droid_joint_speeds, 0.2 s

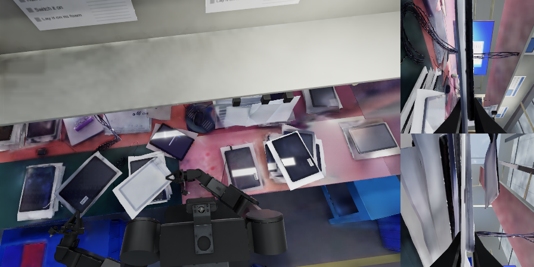R joints -13 3 53 -68 77 -18 -43, 280 177 80, -2 100 2, -1 -2 100, 12. L joints -29 -21 70 79 124 -1 -80, 128 589 200, 98 -22 -1, 1 1 100, 12. Camera 65 -3 1262, 37 -2 -93, -8 -100 -1

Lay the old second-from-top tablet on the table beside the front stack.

[0.00, 0.02, 0.01, -0.10, 0.00, 0.09, 0.01, 1.00, 0.01, 0.00, 0.01, 0.00, -0.01, 0.01, -0.01, 1.00]
